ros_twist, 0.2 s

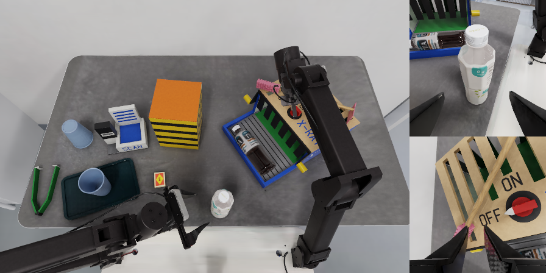R 480 -252 242, 49 -24 -83, -87 -13 -48, 22. L 116 27 162, 33 -77 -55, -92 -40 1, 85. Camera 2 8 893, 43 1 -90, 2 -100 0

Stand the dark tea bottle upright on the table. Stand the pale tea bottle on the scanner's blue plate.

right_twist: {linear: {x: -0.051, y: 0.043, z: 0.012}, angular: {x: -0.22, y: 0.31, z: 0.60}}
right_gripper: {position: 0.022}
left_twist: {linear: {x: 0.000, y: 0.000, z: 0.000}, angular: {x: 0.00, y: 0.00, z: 0.00}}
left_gripper: {position: 0.086}
